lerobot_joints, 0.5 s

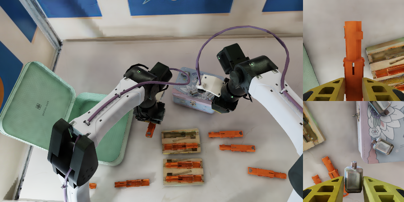R joints 23 109 98 -67 -8 -44, 368 -128 139, 12 21 -97, 93 -37 3, 19. L joints -32 115 99 -75 3 -21, 319 94 100, -4 -3 -100, -18 -98 4, 18. Camera 11 7 856, 45 11 -89, 5 -99 -10
{"right_j1.pos": 22.8, "right_j2.pos": 108.9, "right_j3.pos": 98.2, "right_j4.pos": -67.5, "right_j5.pos": -8.2, "right_j6.pos": -44.5, "right_grip.pos": 20, "left_j1.pos": -32.3, "left_j2.pos": 115.1, "left_j3.pos": 99.1, "left_j4.pos": -74.8, "left_j5.pos": 2.9, "left_j6.pos": -20.9, "left_grip.pos": 19}

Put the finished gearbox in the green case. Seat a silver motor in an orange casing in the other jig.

{"right_j1.pos": 38.6, "right_j2.pos": 84.1, "right_j3.pos": 57.5, "right_j4.pos": -47.0, "right_j5.pos": -15.5, "right_j6.pos": -44.0, "right_grip.pos": 14, "left_j1.pos": -21.4, "left_j2.pos": 111.2, "left_j3.pos": 100.2, "left_j4.pos": -81.2, "left_j5.pos": -7.7, "left_j6.pos": -83.9, "left_grip.pos": 4}
